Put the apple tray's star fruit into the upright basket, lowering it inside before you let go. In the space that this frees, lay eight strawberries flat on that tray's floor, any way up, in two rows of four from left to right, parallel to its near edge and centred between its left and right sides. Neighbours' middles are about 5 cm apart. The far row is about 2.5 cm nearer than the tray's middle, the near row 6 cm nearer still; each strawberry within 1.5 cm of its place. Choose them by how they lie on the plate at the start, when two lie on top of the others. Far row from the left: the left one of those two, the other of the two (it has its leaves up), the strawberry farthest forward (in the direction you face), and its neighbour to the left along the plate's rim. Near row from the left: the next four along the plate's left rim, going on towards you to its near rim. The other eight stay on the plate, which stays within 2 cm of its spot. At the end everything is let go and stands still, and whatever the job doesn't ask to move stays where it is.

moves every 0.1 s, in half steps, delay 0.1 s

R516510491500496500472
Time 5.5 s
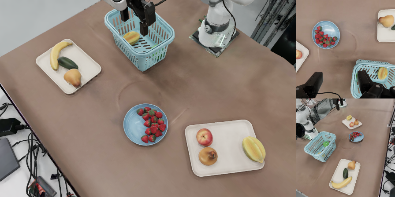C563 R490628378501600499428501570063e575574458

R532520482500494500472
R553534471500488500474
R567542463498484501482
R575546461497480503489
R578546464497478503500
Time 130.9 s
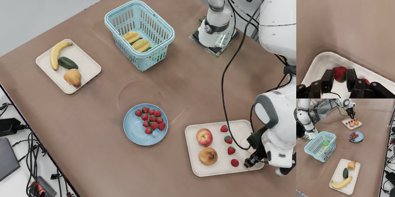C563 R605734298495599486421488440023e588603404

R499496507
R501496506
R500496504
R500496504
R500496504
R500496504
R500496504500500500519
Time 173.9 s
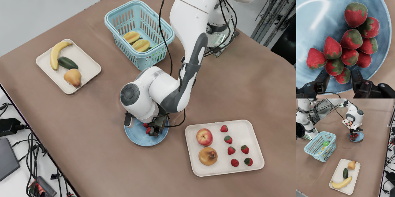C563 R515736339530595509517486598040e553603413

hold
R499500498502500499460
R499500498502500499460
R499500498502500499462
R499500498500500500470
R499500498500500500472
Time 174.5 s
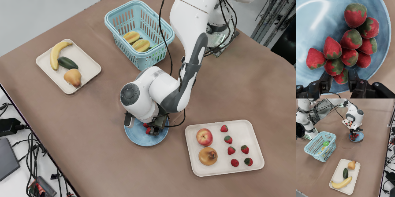C563 R515736339530595509517486598028e553603413

R499500498500500500473
R499500498500500500473
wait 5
R497494499
R495486498
R493474499
R493462499
R494452501
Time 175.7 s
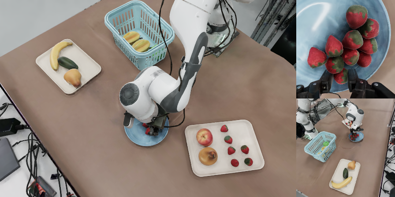C563 R514735338530595509517486598027e554603414

R494448502
R497460503
R500476504
R502490506
R502498506
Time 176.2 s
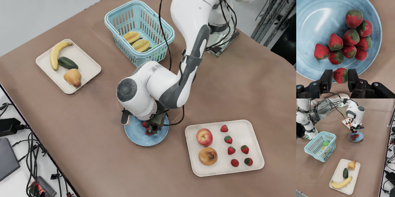C563 R513727337530595508517486598027e554600415

R502500506
R502500506
R500500504
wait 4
R519486498497496499490
R536472498496490500490
R561458496493482503490
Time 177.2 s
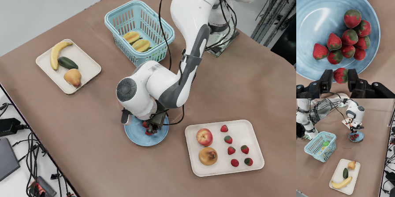C563 R513727338530595509517486598027e555600416

R580448494489472505490
R593446495487468506490
R593450495485466506490
R592460497484464509490
R591466498484464509490
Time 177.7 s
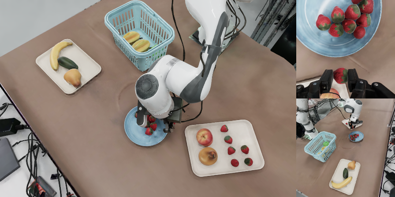C563 R527718336527596510502489599027e562593420

R592472497484464509490
R592476497484464509490
R592480496484464509490
R591482494484464509490
R592486491484464509490
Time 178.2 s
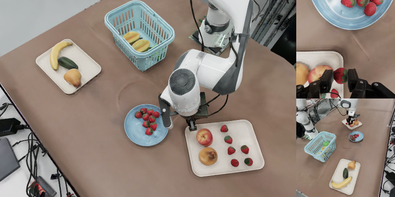C563 R545713336521597509482495598027e570586426

R591488489484464509490
R590494487484464509490
R591496485486464508490
R591502483486464508490
R589506479486464508490
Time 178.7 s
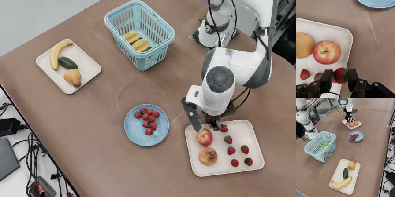C563 R563712334515599507462499592027e576583430

R588512477486464508490
R587516476488464507490
R584522473488464507490
R582528469488464507490
R581538465490464507490
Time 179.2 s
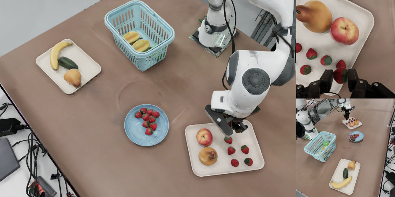C563 R580714331509600505443501582027e581582429

R582548463490464507490
R579558460492464506490
R573564458492464506490
R553550462493472503490
R540550461494476502490
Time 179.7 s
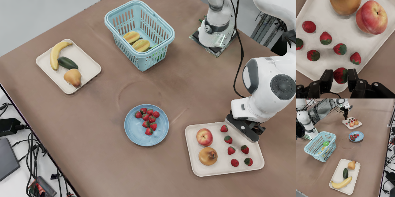C563 R595722329502600503428500569026e584585425

R529548461494480502490
R527546460494480502490
R527544462494482501490
R522532465496486500490
R515530470495490498490
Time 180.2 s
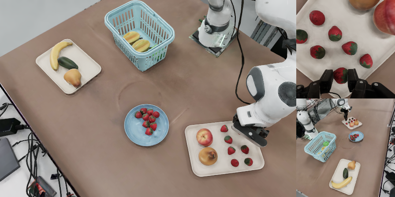C563 R599729327499600503421498561026e586588420

R511526469495492498490
R508526473495494498490
R508528473495494498490
R508528473495494498490
R508530473495494498490
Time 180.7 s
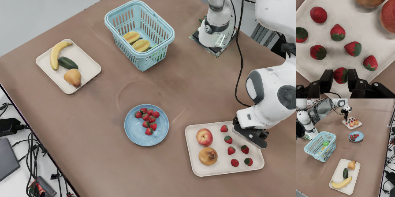C563 R600732327499600502420498560026e586590417

R506524473495494498490
R506518473495496498490
R506514473496496500490
R504510474496496500490
R504508474496496500490
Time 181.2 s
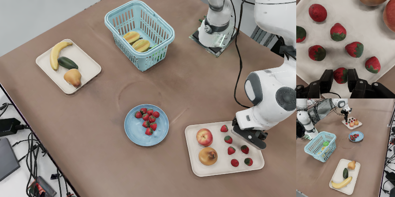C563 R600735327499600502420498559026e586591416

R504508474
R504508479
R502508484
R501506491
R500502496
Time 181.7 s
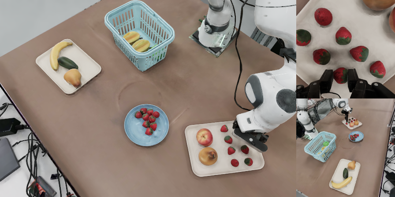C563 R601736324499600500419499558026e586592414

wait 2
R499496503
R500498504
R500498504
R500498504
R500498504
R500498504
R500498504
R500498504500500500517
R500498504500500500517
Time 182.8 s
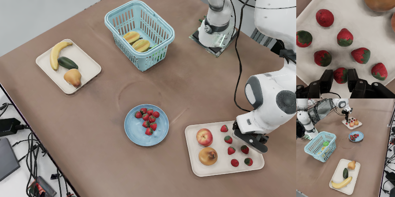C563 R601736323499600500419499558026e586593414

R500498504500500500517
R500498504500500500512
R500498504500500500505
R500498504
R499496503
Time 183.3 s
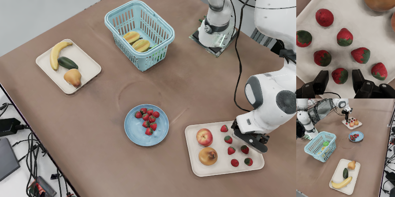C563 R601736323499600500419499558043e586593414

hold
hold
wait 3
R500482500
R500462500
R493436503502502499500
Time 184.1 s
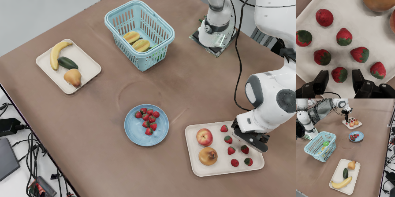C563 R601735323499600500418500558043e586592415

R486420508504504498500
R466422517509508496500
R446430521513512494500
R429448526515516494491
R421460525515518494491
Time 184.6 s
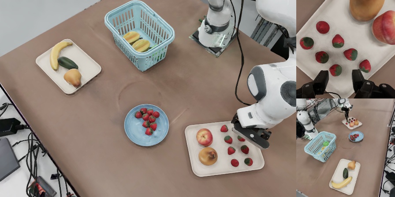C563 R595722324499600501421498561042e585587421

R421470523516518491494
R424474520516518491500
R424476515516516491500
R425476513514516492500
R425480513514516492500
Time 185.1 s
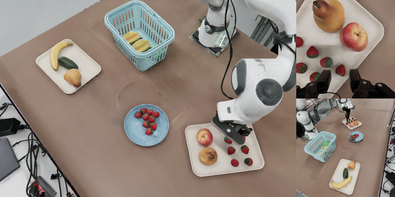C563 R578717329500600509428494569035e581585425

R424482511517518493500
R424486511517518493500
R424488506516518491500
R424496504514516492500
R423502503514516492500
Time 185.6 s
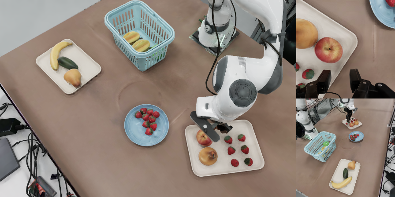C563 R560713334502599517436489576035e576585425

R422508501517516493500
R422512501517516493500
R421514499517516493500
R419516498517516493500
R419516498517516493500
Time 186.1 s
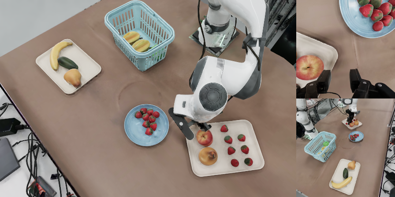C563 R544713338505597524444483581035e571588422

R417518499515516494500
R417520499515516496500
R416522501515516496500
R416524503515516496500
R418524502515516496500
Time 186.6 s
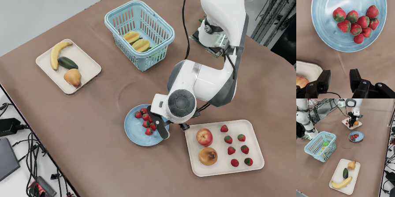C563 R527714341508595531453476585035e566593418

R440522497514512496500
R448524496512510497500
R456524495512508497500
R460522498512508497500
R462522497510508498500
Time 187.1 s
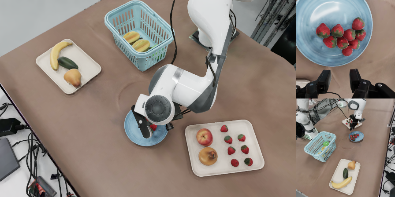C563 R516716344510593536459471586035e561599414

R466522497508506499500
R473522498507504497500
R480522500507504497500
R482522499507504497500
R482522499506502498500
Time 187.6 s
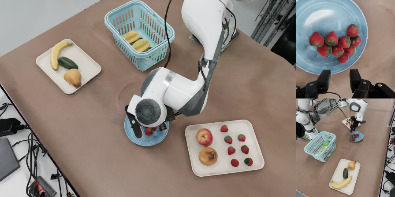C563 R511719345511592538461469587035e558602412

R482520499506502498500
R485518500506502498500
R488516497
R491512495
R495512493
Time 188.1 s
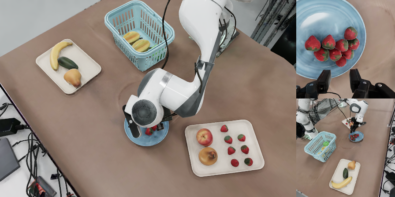C563 R509720346511592539463468587035e557603411

R495510493
R496510495
R495510493
R497508493
R498504494
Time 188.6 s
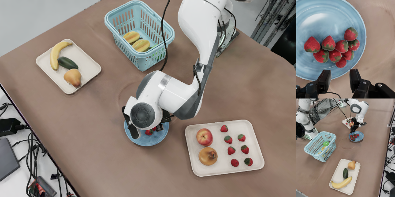C563 R508721346512591540463467587035e556605410

R500500496
R503496497
R504496500
R503496501
R502498504
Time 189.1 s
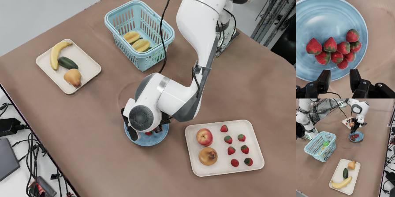C563 R508722345513591540462467586035e556607409

R502498504
R502498504
R502498504
R503498503
R503498503
R507514510499500503500
R510530518498500505500
R511542521498500505500
R511546521496502506500
R508538518496502506500
R506530515496502506500
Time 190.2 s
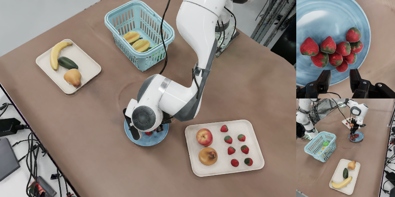C563 R509728348512590541462466586035e556606409

R506522513498502505500
R504518509498504505500
R503516507498504505500
R502518506496504506500
R502518506496504506500
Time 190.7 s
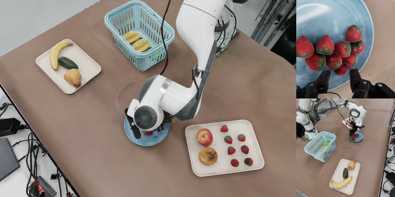C563 R510732350512590541461466586035e556606409

R502518506496504506500
R500512504498504505500
R499506503498504505500
R497504499498504505500
R497502499498504505500
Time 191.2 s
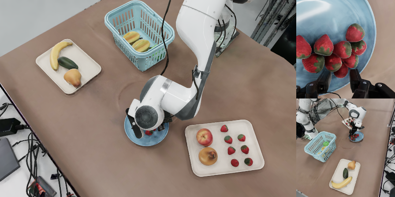C563 R510734351512590541461466586035e556606409

R497502499498504505500
R497502499498504505500
R497502499498504505500
hold
hold
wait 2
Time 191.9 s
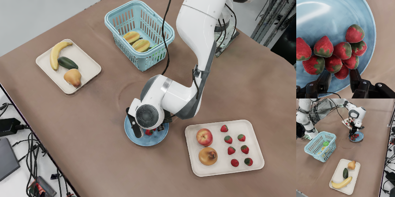C563 R510735351511591540463466587035e556606409

hold
hold
hold
hold
hold
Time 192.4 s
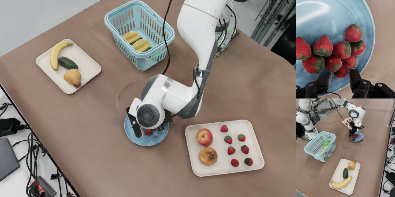C563 R510734351510591540464466587035e556605410

hold
R500502500499500498465
R502502499499500498465
R502502499499500498468
R502502499499500498475
